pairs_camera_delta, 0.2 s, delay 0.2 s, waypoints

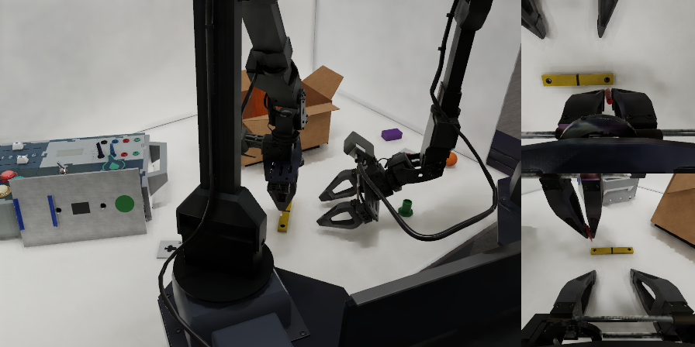R 130 66 899, -81 39 44, 18 -55 82, 66. L 41 49 850, -1 83 56, -18 55 -82, 6. Camera 586, 0 -83 -56

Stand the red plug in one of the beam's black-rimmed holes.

R: position x=+0 y=+0 z=-1 rotation rx=-0.7 ry=+0.2 rz=-0.1 grip=+1 | L: position x=+2 y=+2 z=+1 rotation rx=-0.2 ry=+0.0 rz=+0.0 grip=-6
